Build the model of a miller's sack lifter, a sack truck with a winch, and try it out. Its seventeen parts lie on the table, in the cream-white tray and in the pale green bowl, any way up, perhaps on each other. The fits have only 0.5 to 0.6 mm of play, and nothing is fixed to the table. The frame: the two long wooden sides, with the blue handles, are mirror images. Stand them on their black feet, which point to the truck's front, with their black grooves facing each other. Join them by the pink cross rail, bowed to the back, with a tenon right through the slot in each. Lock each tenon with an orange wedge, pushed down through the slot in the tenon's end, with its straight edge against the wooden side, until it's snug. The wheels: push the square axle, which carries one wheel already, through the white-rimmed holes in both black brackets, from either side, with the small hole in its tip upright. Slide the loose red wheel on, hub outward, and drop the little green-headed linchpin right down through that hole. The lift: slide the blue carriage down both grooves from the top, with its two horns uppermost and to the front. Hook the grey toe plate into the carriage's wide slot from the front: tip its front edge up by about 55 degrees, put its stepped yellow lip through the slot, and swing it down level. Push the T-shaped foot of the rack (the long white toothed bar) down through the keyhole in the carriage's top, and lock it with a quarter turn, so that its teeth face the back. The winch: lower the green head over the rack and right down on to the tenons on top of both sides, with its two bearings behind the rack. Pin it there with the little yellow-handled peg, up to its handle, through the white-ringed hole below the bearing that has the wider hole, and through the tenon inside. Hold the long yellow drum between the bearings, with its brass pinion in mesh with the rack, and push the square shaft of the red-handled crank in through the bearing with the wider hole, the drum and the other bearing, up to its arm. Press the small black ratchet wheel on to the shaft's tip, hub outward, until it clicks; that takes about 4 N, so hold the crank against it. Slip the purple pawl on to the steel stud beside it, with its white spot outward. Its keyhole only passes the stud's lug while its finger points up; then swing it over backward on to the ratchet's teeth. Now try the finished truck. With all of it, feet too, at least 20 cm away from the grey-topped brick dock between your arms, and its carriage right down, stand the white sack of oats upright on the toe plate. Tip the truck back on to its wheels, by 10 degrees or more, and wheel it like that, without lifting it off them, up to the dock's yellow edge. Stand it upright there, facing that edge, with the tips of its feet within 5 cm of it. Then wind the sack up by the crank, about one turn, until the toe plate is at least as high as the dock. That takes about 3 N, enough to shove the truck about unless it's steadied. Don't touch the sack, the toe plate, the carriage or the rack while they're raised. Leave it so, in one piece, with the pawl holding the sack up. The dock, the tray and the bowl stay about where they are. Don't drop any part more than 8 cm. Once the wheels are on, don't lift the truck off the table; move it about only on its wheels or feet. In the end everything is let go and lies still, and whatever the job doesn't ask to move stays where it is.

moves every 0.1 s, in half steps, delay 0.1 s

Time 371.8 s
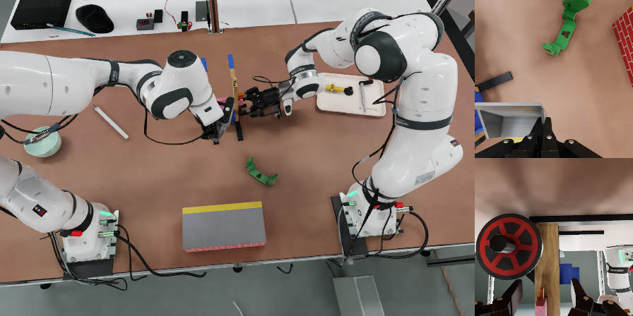C565 R497741420405526484517500401062e595620379 L480714369514599496474500404003e379597316

R502494500 L520580550511578507497
R502494498 L519582552509578507497
R502496498 L519580552509580507497
R502496498 L517580556509580509497
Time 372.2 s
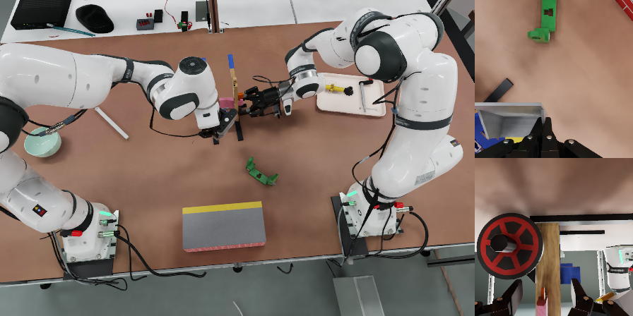C565 R497741420405526484517500401062e595620379 L479724376508600499439504421003e384600324

R502496498 L515582558507580509497
R502496498 L515582558507580509497
R502496498 L515582560505580509497
R502496498 L513582561505574509497
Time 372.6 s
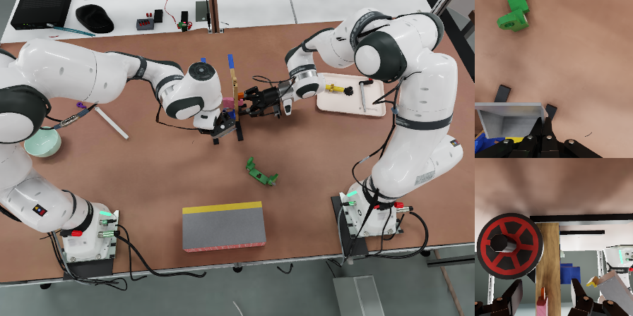C565 R497741420405526484517500401062e595620379 L478734384502600503413503450003e389604332

R502496498 L512582565505570509497
R502496498 L510572563501550506497e528554571
R502496498 L511564561500530504497e522550564
R502496498 L512546543498516500497
